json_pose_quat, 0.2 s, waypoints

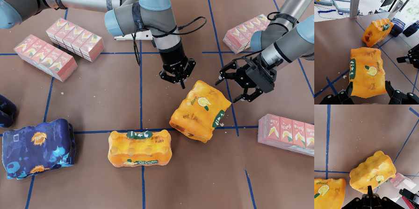R 495 138 179, 36 34 -87, -29 93 25, 0. L 527 288 168, 13 -52 -85, -63 -70 33, 87. Camera 852 -4 791, -42 7 -90, 6 100 5
{"right": {"position": [0.495, 0.138, 0.179], "rotation": [0.207, -0.116, 0.959, 0.153], "gripper": 0.000}, "left": {"position": [0.527, 0.288, 0.168], "rotation": [0.232, 0.910, -0.308, 0.151], "gripper": 0.087}}

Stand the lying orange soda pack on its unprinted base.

{"right": {"position": [0.483, 0.147, 0.141], "rotation": [0.260, -0.344, 0.894, 0.124]}, "left": {"position": [0.605, 0.274, 0.183], "rotation": [0.361, 0.886, -0.265, 0.121]}}
